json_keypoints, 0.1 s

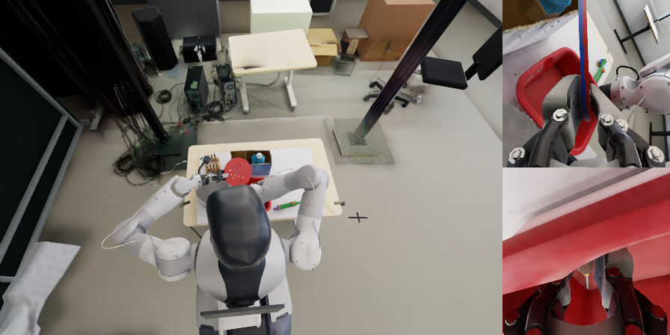R 335 -106 17, 10 -2 -99, 33 94 2, 18. L 436 61 232, 31 -92 -25, -50 -38 78, 7. Camera -118 -34 1294, 48 -3 -87, -7 -100 0
{"right": {"points": [322.3, -104.0, 136.7, 328.3, -124.2, 17.0, 340.7, -88.4, 17.6]}, "left": {"points": [398.4, 170.9, 261.4, 428.9, 55.7, 242.0, 442.1, 65.7, 221.3]}}

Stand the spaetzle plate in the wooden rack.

{"right": {"points": [322.4, -104.2, 136.9, 325.5, -133.1, 17.1, 344.1, -80.1, 18.0]}, "left": {"points": [398.3, 170.8, 261.3, 430.5, 56.9, 239.4, 440.4, 64.4, 223.7]}}
